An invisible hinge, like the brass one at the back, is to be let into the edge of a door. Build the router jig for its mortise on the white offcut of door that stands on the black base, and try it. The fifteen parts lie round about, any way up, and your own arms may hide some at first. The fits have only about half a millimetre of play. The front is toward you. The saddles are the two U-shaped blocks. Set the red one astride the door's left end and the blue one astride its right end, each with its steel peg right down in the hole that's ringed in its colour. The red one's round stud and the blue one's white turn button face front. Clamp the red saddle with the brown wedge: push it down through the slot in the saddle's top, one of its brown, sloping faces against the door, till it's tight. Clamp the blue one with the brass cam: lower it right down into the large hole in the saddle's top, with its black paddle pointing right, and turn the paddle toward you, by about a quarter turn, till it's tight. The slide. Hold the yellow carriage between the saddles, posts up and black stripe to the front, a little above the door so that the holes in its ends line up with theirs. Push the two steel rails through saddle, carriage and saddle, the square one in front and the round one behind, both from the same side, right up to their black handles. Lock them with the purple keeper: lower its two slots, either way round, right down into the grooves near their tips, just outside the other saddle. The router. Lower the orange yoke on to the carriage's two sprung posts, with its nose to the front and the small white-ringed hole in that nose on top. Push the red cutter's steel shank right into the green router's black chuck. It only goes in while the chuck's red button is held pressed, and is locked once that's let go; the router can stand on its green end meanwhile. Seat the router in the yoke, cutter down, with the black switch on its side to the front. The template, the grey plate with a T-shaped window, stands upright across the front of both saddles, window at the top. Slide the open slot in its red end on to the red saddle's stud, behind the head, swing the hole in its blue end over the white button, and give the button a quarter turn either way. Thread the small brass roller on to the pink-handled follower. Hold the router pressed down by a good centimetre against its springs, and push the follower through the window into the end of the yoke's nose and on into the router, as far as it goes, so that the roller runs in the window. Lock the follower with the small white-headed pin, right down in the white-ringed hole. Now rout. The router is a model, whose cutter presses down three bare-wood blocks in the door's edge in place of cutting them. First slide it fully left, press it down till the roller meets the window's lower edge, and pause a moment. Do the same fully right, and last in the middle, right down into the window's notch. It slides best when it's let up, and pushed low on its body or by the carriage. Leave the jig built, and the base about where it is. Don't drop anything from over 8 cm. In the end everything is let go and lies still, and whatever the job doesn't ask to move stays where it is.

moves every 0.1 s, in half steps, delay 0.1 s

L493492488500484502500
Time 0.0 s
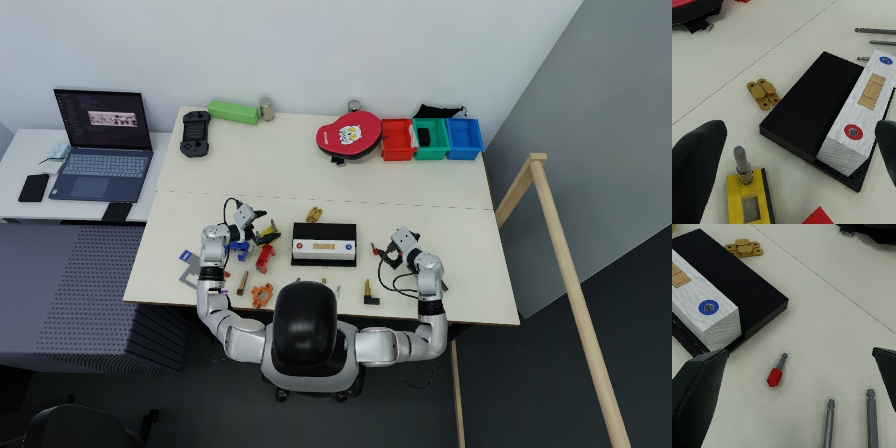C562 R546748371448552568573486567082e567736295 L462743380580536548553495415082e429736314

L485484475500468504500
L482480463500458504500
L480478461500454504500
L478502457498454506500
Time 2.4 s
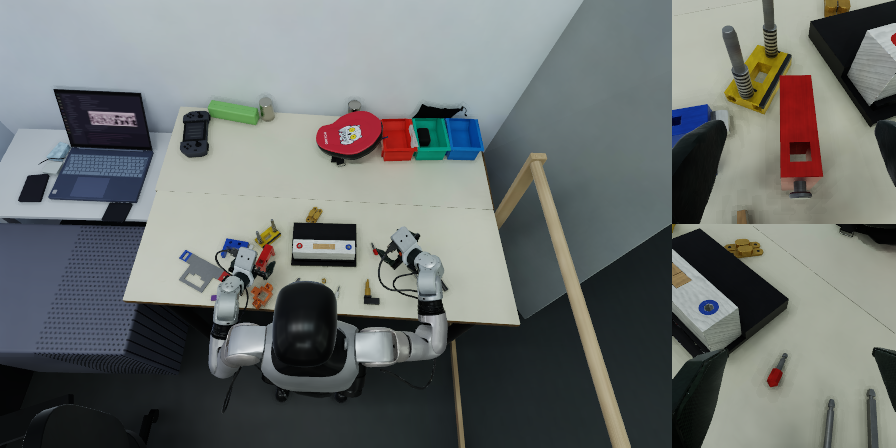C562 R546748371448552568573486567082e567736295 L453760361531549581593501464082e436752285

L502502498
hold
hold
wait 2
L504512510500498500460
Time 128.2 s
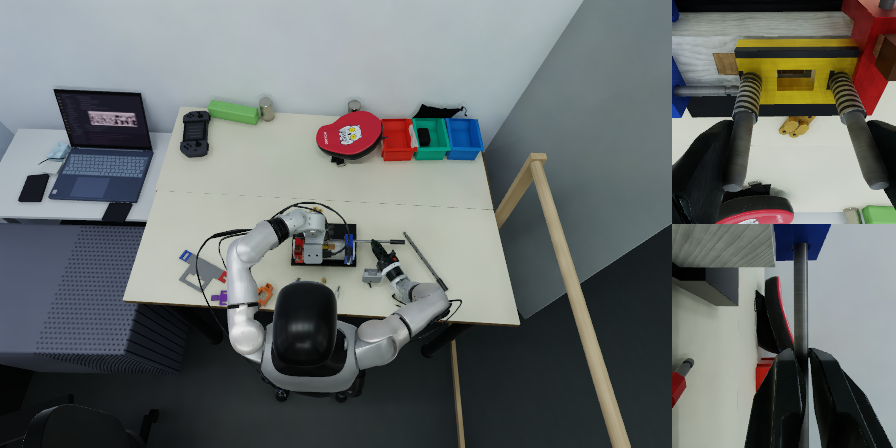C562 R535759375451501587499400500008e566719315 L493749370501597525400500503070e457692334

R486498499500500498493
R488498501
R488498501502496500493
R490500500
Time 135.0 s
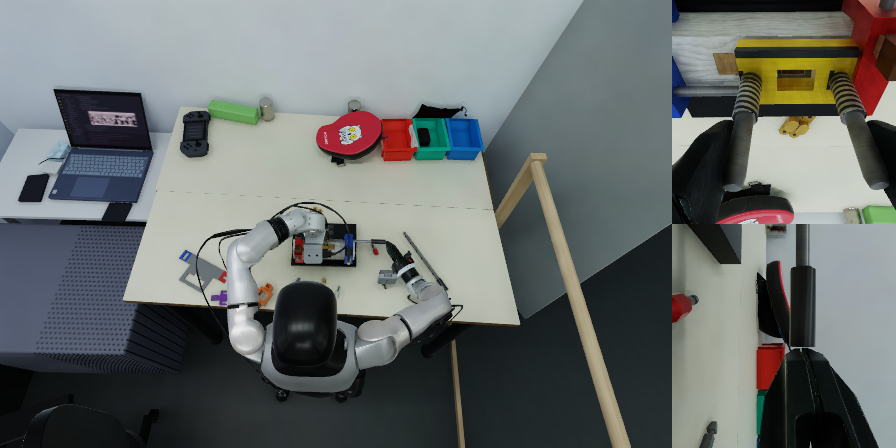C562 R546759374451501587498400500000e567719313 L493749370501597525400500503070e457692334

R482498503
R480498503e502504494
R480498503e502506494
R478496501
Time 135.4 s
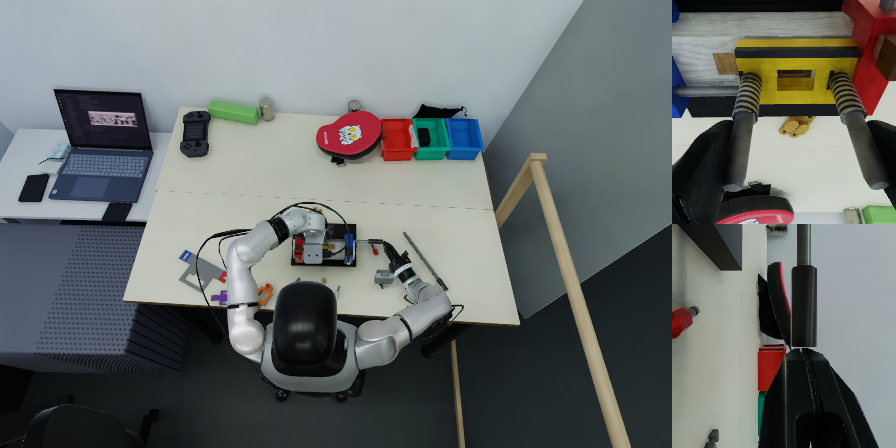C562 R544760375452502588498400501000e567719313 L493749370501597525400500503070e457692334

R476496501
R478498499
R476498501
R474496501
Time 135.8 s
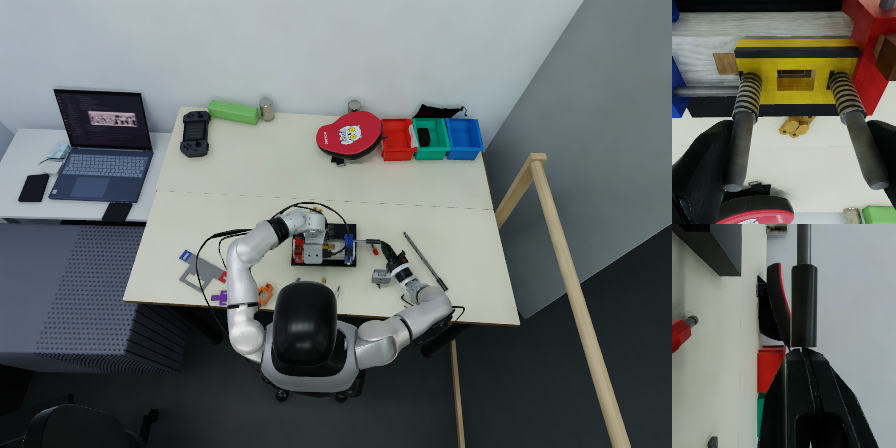C562 R542760375453502588498400501000e567719313 L493749370501597525400500503070e457692334

R474496501
R472498501
R472498501
R474496501
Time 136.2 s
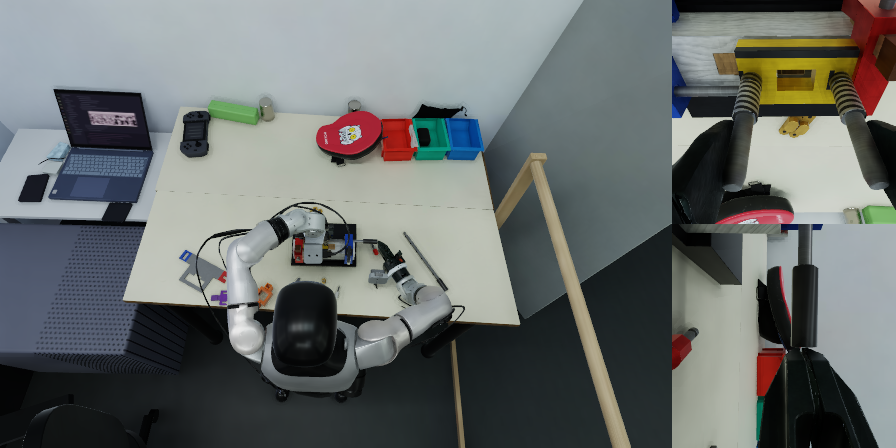C562 R540760375453502588497400501000e567719313 L493749370501597525400500503070e457692334

R472496501
R472496501
R472496501
R472496501500498506500
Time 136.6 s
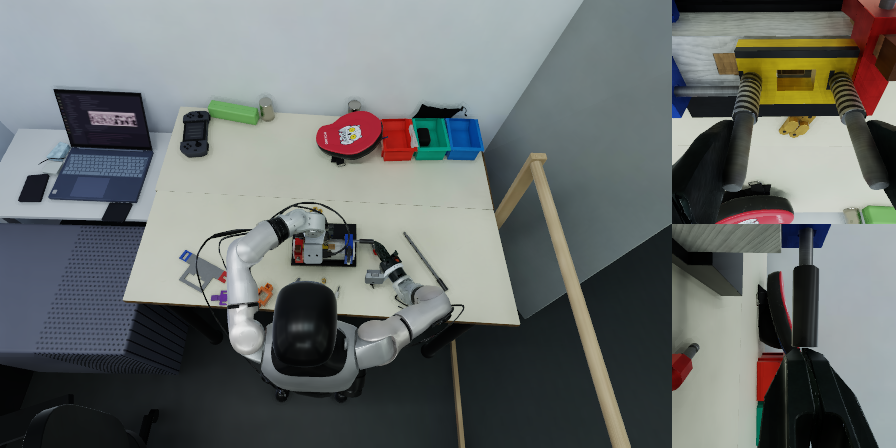C562 R537760375452502588497400500000e567719313 L493749370501597525400500503070e457692334

R472496503500498506500
R474494503
R474494501
R474494501
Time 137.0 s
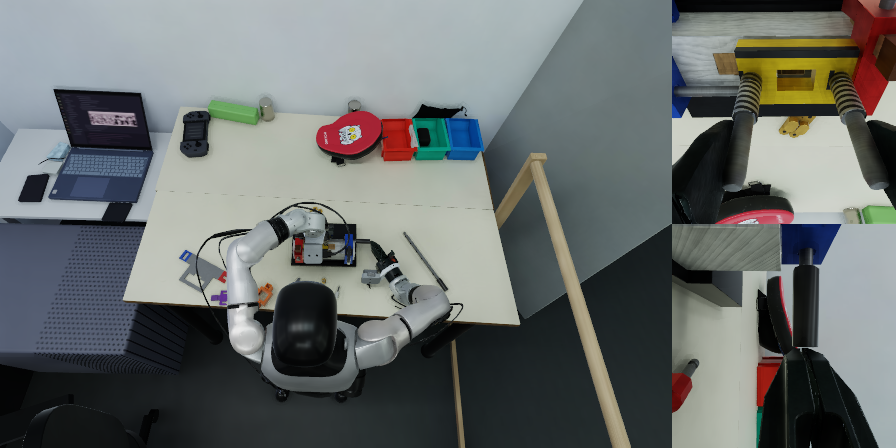C562 R534760375452502588497400500000e566719314 L493749370501597525400500503070e457692334

R472496501
R474496503
R480496503
R486494501
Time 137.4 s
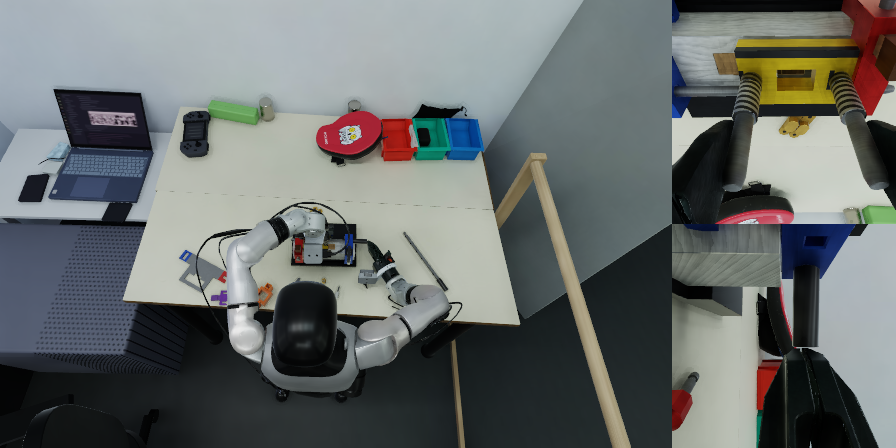C562 R532760375452502588497400500000e566720314 L493749370501597525400500503070e457692334

R486494501
R486494501
R486494501
R486494501
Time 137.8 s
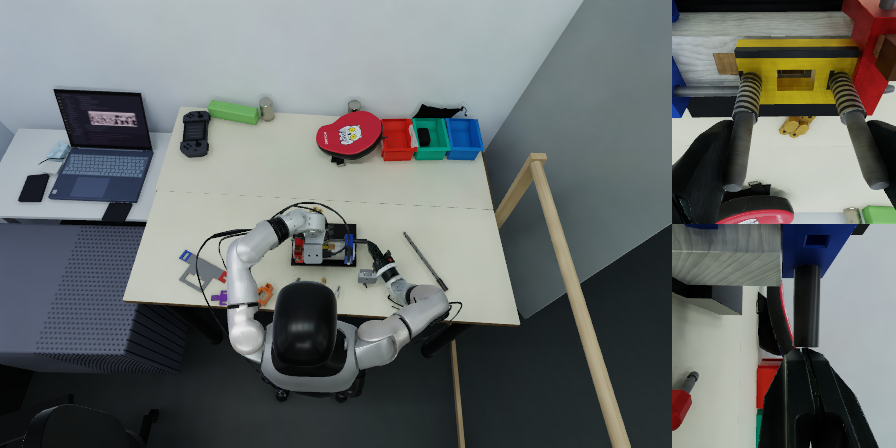C562 R532760375453502588497400500000e566720314 L493749370501597525400500503070e457692334

R486496499
R488496499
R488496499
R506496492
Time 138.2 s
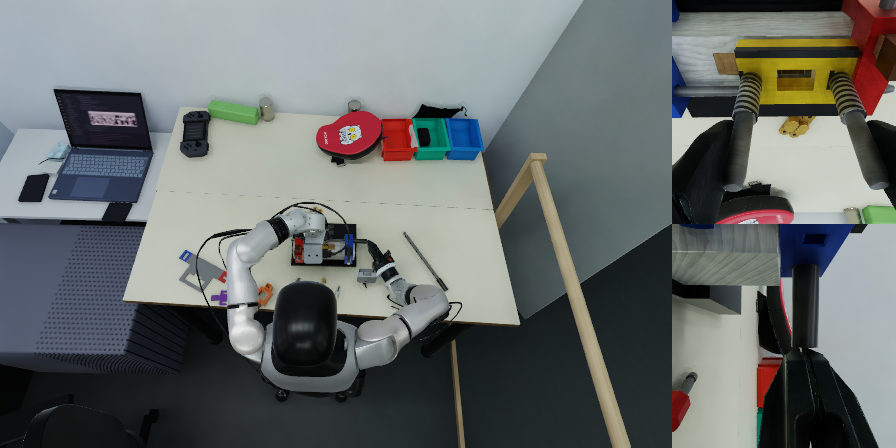C562 R532760375453502588498400501000e566720314 L493749370501597525400500503070e457692334

R519496485
R527498483
R533506485490506502500
R535508486480512505500
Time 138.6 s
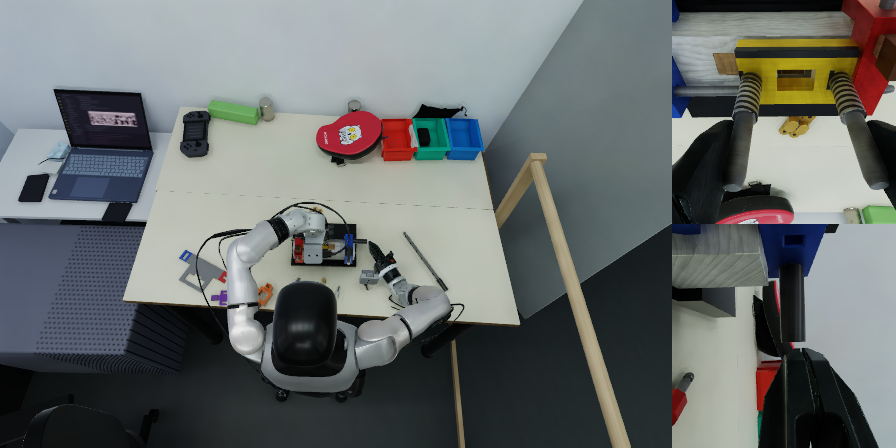C562 R534758374451500587502400501000e567719313 L493749370501597525400500503070e457692334

R532508489476516509500
R526508491478514509500
R524508493480512509500
R526508495482512509500
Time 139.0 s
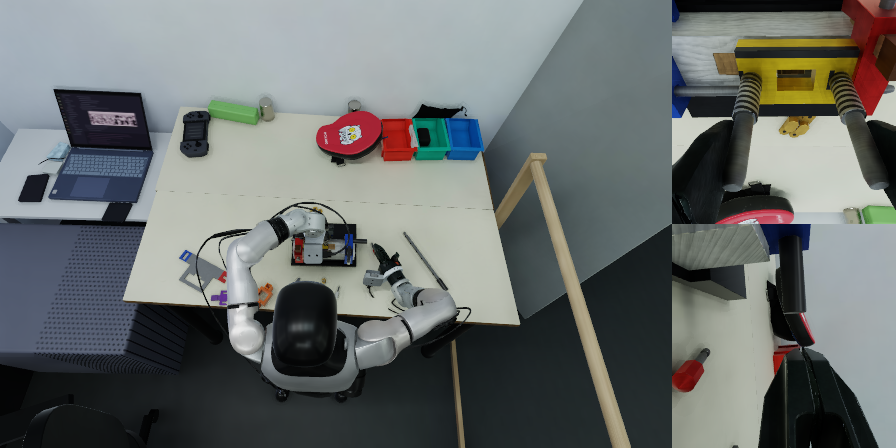C562 R538759372457508590507401512000e569716311 L493749370501597525400500503070e457692334

R526508495482512509500
R522506495486510505500
R516504497490508502500
R512506497496504500500
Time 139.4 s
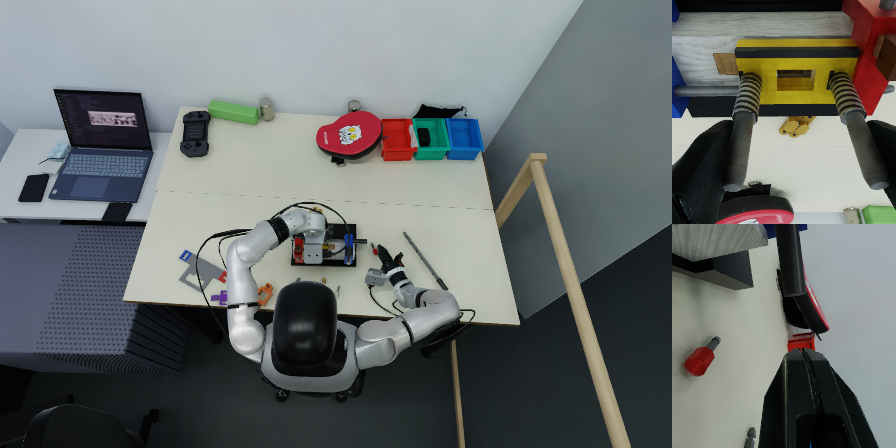C562 R540759372461513591513403520000e570714309 L493749370501597525400500503070e457692334

R512504497
R514504499
R512506497
R510506498
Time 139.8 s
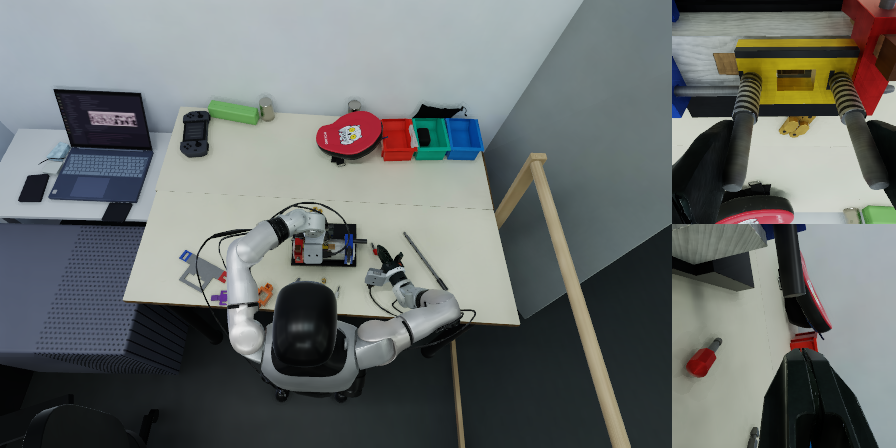C562 R540759371461514591514403521000e570714309 L493749370501597525400500503070e457692334

R508504498
R506502500
R504502500
hold
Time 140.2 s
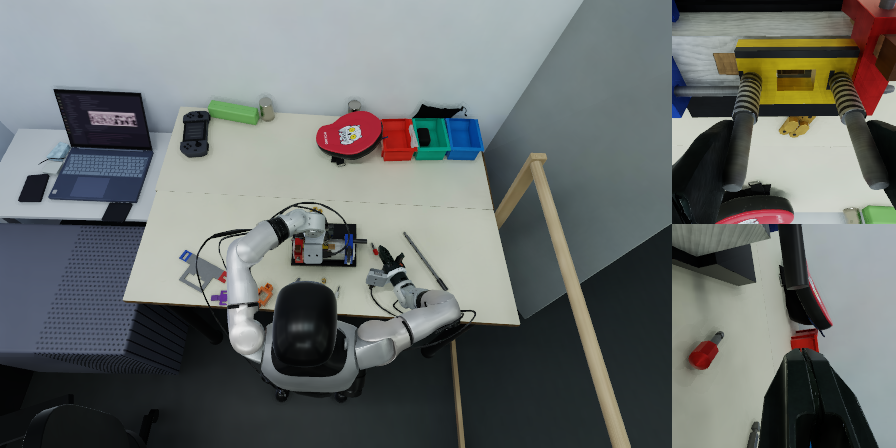C562 R541760371462514591513403521000e571714309 L493749370501597525400500503070e457692334

hold
R514502495486508507540
R528504493475516513540
R534506490465520520540
R530508491463518524540
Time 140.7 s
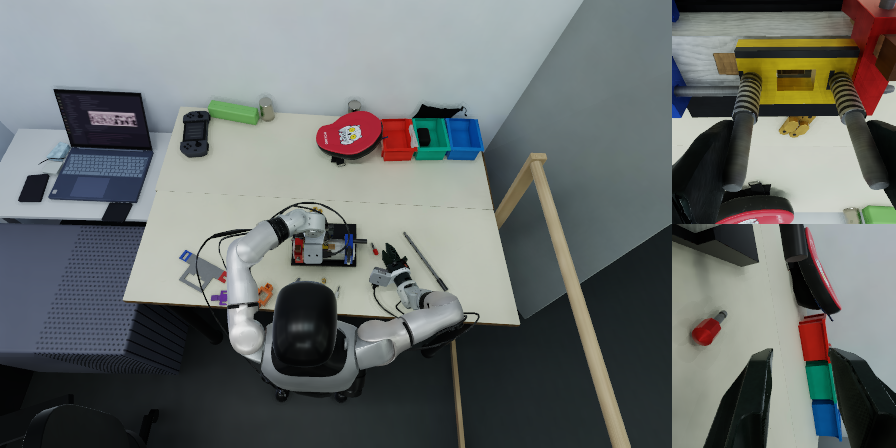C562 R546760371468521592518406528037e572711307 L493749370501597525400500503070e457692334

R532510491463518524538
R532510491465518526522
R532510491465520526507
R534508490465520524500
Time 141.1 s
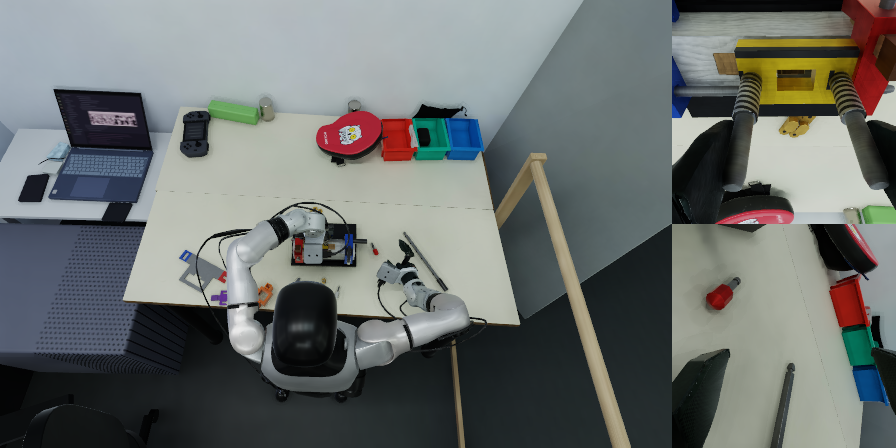C562 R554762369476538589533417544081e573707303 L493749370501597525400500503070e457692334

R536508492465520524500
R536510492465518524500
R536510492465518526500
R540506494467520523500
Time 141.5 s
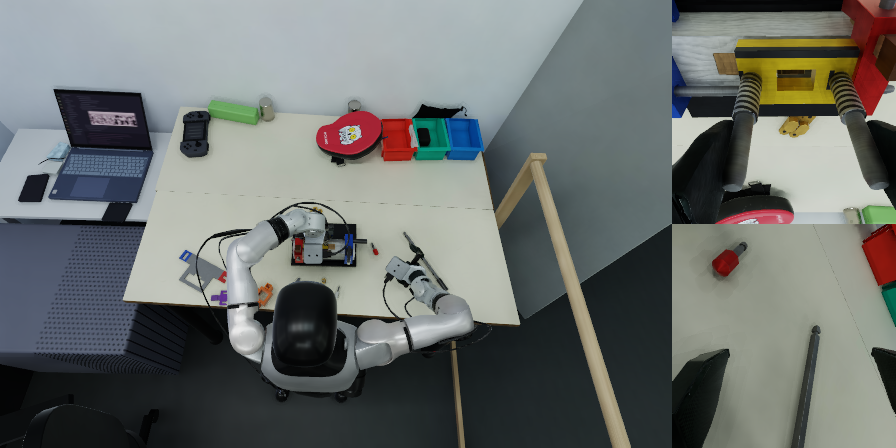C562 R561765367480555581549434556081e574704301 L493749370501597525400500503070e457692334

R540504496467522523500
R542504496467522523500
R544506496465522522500
R544506496467522521500
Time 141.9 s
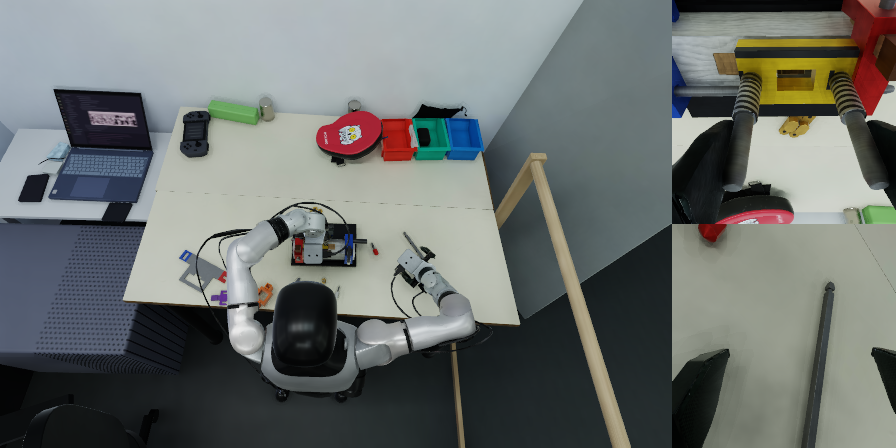C562 R568767365482569570564454561081e574702300 L493749370501597525400500503070e457692334

R544506496467522521500
R542506496467522521500
R528500501479514515500
R526498501483514513500
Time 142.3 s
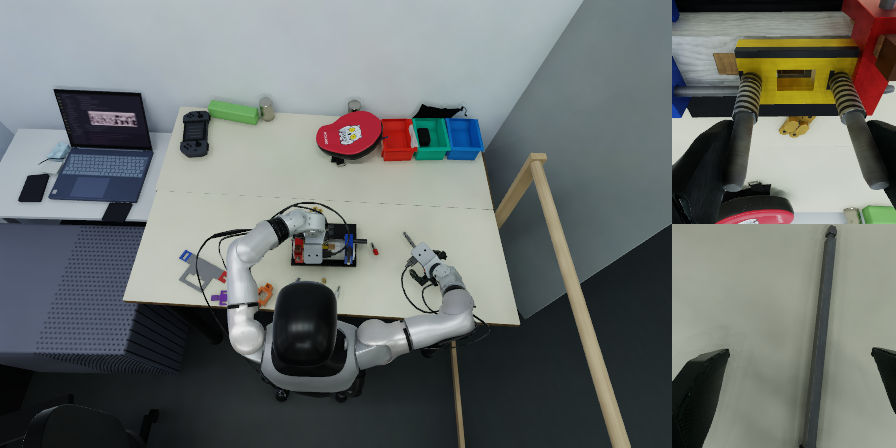C562 R576769363481580557576475560081e573702301 L493749370501597525400500503070e457692334

R522500499483512515500
R524500501481514515500
R518496503488510509500
R516494503490508506500
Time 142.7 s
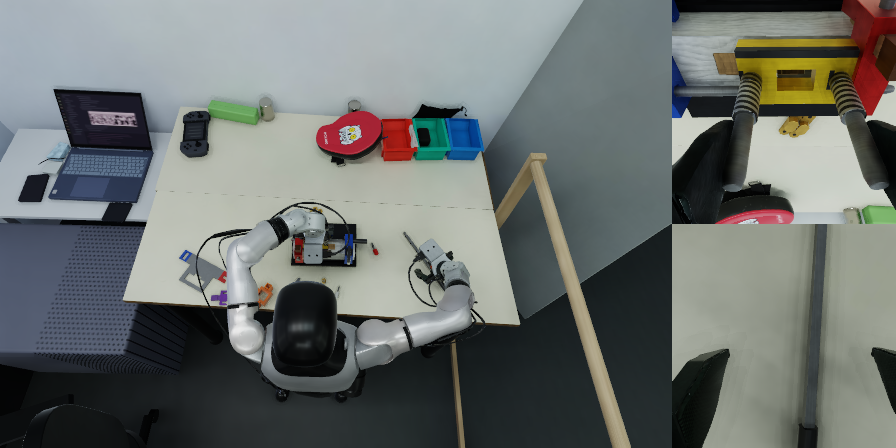C562 R580771362479585549582488556081e573703304 L493749370501597525400500503070e457692334

R512496503490508508500
R516496503488510509500
R518496503488510509500
R518496503488510509500
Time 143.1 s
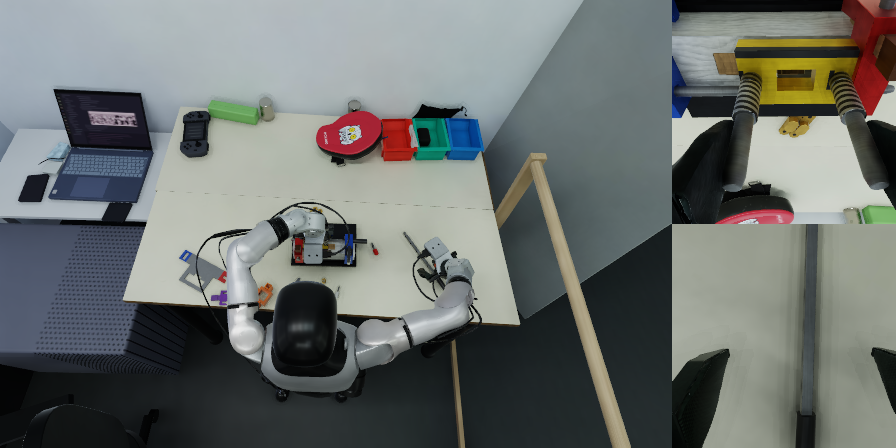C562 R582771361478588543585496553081e572704306 L493749370501597525400500503070e457692334

R512496505494506506500
R508496504
R504496502
R500496504
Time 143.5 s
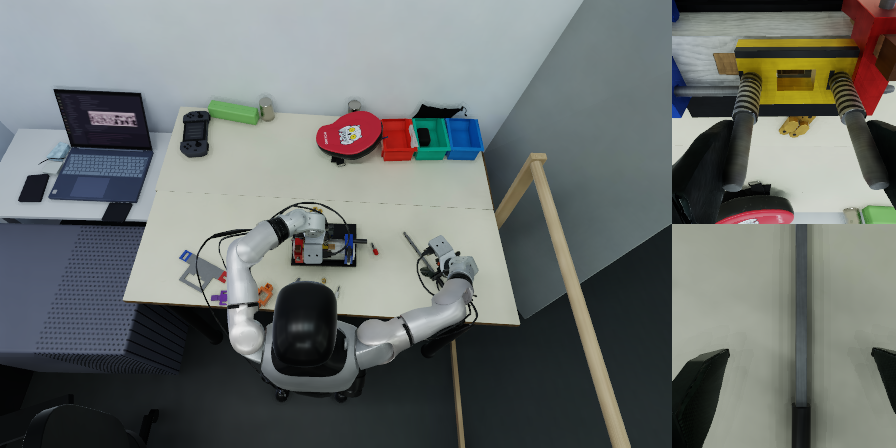C562 R584771361476589540586500551081e571706308 L493749370501597525400500503070e457692334

R500496504
R500496504
R500498504
hold
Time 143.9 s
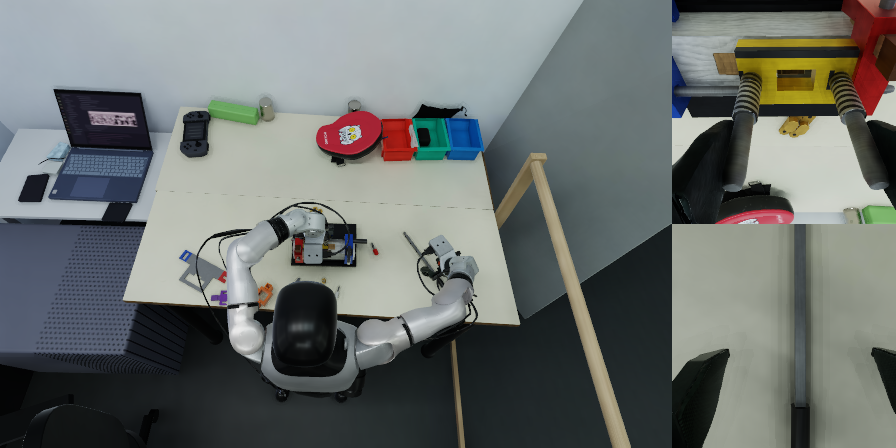C562 R584771361476588540586500551081e571706308 L493749370501597525400500503070e457692334

hold
hold
hold
R496514504500500500460
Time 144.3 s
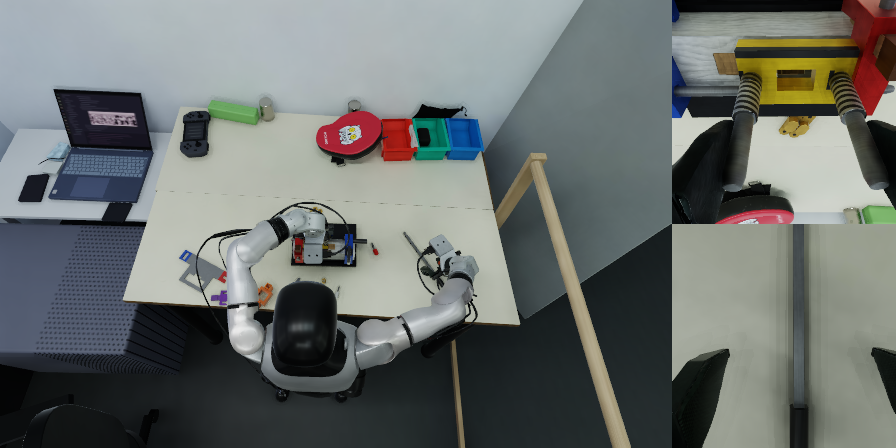C562 R584771361476588540586500550081e571706308 L493749370501597525400500503070e457692334

R496528508502500500460
R498532510502502498460
R503524512502502498474
R503518512502502498487
